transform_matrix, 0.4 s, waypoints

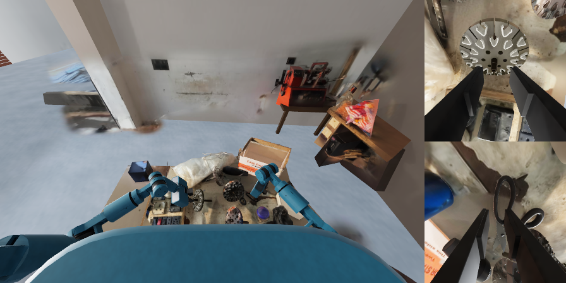R 478 -279 64, 7 8 -99, -79 62 -1, 19. L 417 129 125, 9 -42 -90, -98 -20 0, 33. Base. Camera 60 1 936, 72 0 -70, -1 -100 0
right matrix: -0.614 -0.786 0.068 0.478 -0.782 0.618 0.075 -0.279 -0.101 -0.007 -0.995 0.064; gripper: 0.019
left matrix: 0.179 -0.980 0.089 0.417 -0.885 -0.200 -0.420 0.129 0.429 -0.003 -0.903 0.125; gripper: 0.033
base: 0.000 0.000 0.000

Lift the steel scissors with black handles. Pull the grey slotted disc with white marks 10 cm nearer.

right matrix: -0.615 -0.786 0.068 0.479 -0.782 0.619 0.073 -0.281 -0.099 -0.009 -0.995 0.060; gripper: 0.018
left matrix: 0.184 -0.979 0.086 0.418 -0.889 -0.203 -0.411 0.129 0.420 -0.001 -0.908 0.118; gripper: 0.032
